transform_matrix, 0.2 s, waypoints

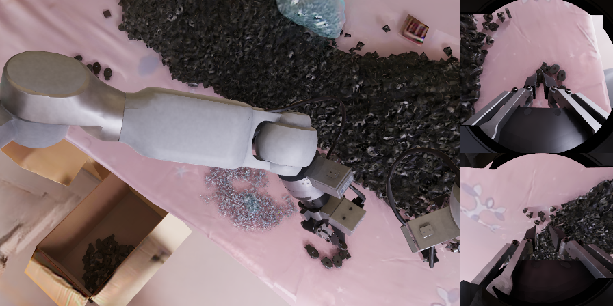R 610 -317 80, 25 -3 -97, 57 81 12, 29. L 513 -187 15, -2 -53 -85, -100 6 -1, 15. Camera 189 -161 953, 35 24 -91, 57 -82 0
right matrix: -0.782 0.573 0.246 0.610 0.584 0.811 -0.033 -0.317 -0.218 0.117 -0.969 0.080; gripper: 0.029
left matrix: -0.050 -0.998 -0.024 0.513 -0.846 0.055 -0.531 -0.187 0.531 -0.007 -0.847 0.015; gripper: 0.015

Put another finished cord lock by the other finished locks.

right matrix: -0.781 0.574 0.245 0.610 0.585 0.810 -0.033 -0.317 -0.218 0.118 -0.969 0.080; gripper: 0.030
left matrix: -0.046 -0.999 -0.029 0.512 -0.844 0.054 -0.534 -0.186 0.535 0.000 -0.845 0.020; gripper: 0.000
